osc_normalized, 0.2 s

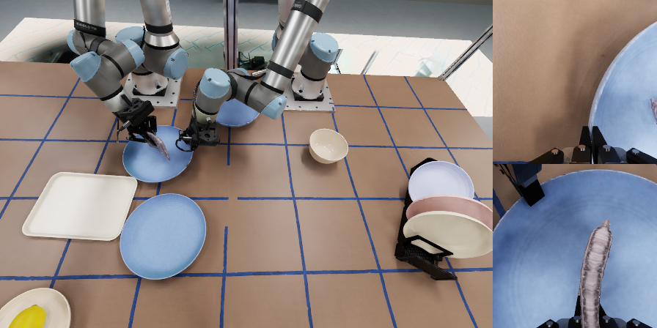R 348 -281 48, 20 34 -92, 87 -50 0, 6. L 359 -140 37, 7 -36 -93, 20 -91 36, 4. Camera 813 17 707, -50 6 -87, 2 100 6

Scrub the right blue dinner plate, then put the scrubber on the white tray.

[0.010, -0.034, 0.138, 0.000, 0.000, 0.000, 0.99, 0.000, 0.000, 0.000, 0.000, 0.000, 0.000, 0.99]
